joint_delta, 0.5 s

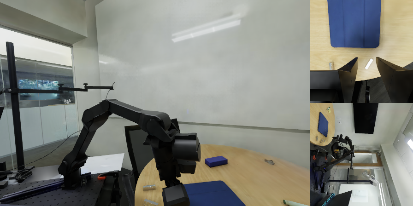R joints -110 128 111 -68 -16 -29, 444 -112 121, 19 23 -96, 19 -96 -19, 35. Camera 433 -491 436, -10 99 -7, 99 10 -4

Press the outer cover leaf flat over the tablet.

done
